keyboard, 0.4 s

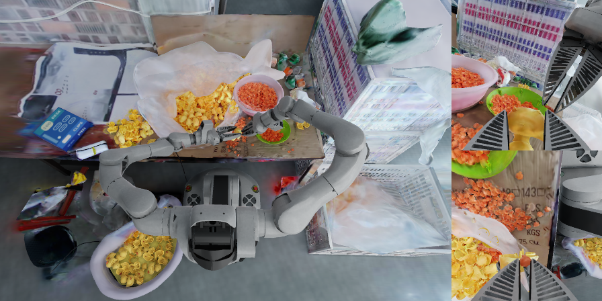R 93 1081 671, -54 83 13, -6 12 -99, 14. L 54 1106 693, 92 23 32, 37 -29 -88, 51. Camera 1268, 0 89 46, 100 0 0

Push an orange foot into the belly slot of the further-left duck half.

R> d15 r14 w13 k3 e6 j7 x4 L> d62 s9 i3 e2 l14 x10
